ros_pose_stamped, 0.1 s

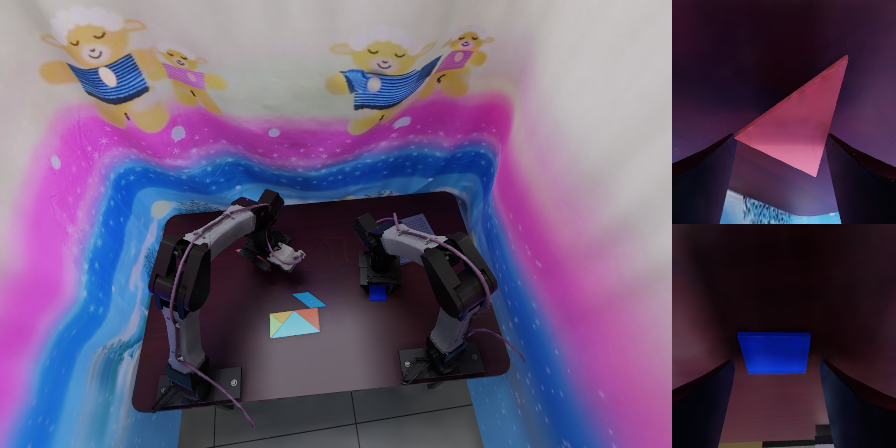R 213 -182 20, -1 -1 -100, -13 -99 1, 65. L 360 158 45, 1 0 -100, -80 60 -1, 67. Camera -162 -41 1000, 53 -3 -85, -10 -100 -2
right_pose: {position: {x: 0.2133, y: -0.1819, z: 0.0195}, orientation: {x: 0.998, y: -0.064, z: -0.003, w: 0.003}}
right_gripper: {position: 0.0649}
left_pose: {position: {x: 0.3602, y: 0.1581, z: 0.0455}, orientation: {x: -0.445, y: 0.896, z: -0.003, w: 0.003}}
left_gripper: {position: 0.0670}

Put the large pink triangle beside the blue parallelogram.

right_pose: {position: {x: 0.2133, y: -0.1821, z: 0.0193}, orientation: {x: 0.998, y: -0.064, z: -0.003, w: 0.004}}
right_gripper: {position: 0.0656}
left_pose: {position: {x: 0.3282, y: 0.1471, z: 0.0618}, orientation: {x: -0.498, y: 0.867, z: 0.000, w: -0.002}}
left_gripper: {position: 0.0626}
